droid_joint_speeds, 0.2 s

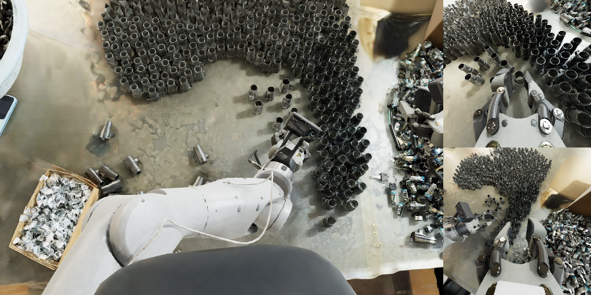R joints 69 -64 -122 -112 29 -24 -43, 472 -390 245, 80 34 -50, 40 -92 0, 31. L joints 4 -114 50 -57 -45 36 28, 496 -217 48, 78 -48 -40, -57 -81 -13, 19. Camera 181 -8 935, 31 -2 -95, -6 -100 0

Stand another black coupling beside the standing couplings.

[0.00, 0.00, 0.00, 0.00, 0.00, 0.00, 0.00, 0.74, 0.12, 0.11, -0.18, 0.02, 0.28, 0.05, -0.08, 0.74]
